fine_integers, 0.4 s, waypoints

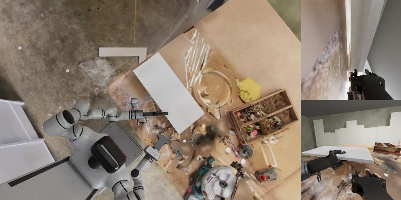R 335 -148 31, 93 17 -34, 18 -98 0, 41. L 397 -49 70, 78 -63 -1, 2 1 100, 41. Camera 293 -31 1509, 6 7 -100, 75 -66 0
33524,-14836,3097,-24758,-2192,-17468,4069,39653,-4901,7010,14611,7117,6776,4142

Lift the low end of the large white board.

33516,-14839,3089,-24759,-2190,-17474,4224,34262,-1312,7834,14707,7161,6806,4226
